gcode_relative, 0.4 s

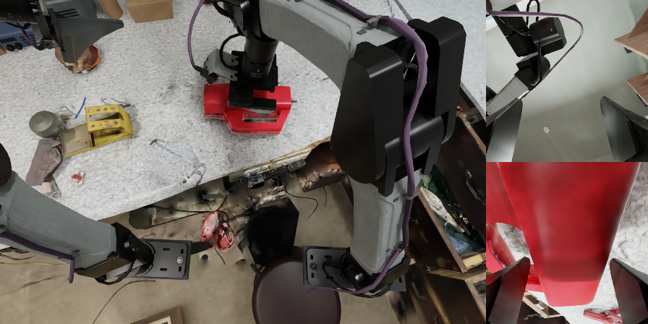R 380 -28 56, 0 13 -99, 100 0 0, 86. L 384 222 301, 42 -79 -45, 88 23 42, 86. Camera 52 0 543, 31 3 -95, 4 -100 -2

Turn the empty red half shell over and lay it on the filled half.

T1 G91 G1 X3.9 Y1.8 Z44.0 A2.7 B-5.6 C0.3 S86.8
T2 G91 G1 X0.0 Y0.0 Z0.0 A0.0 B0.0 C0.0 S86.8
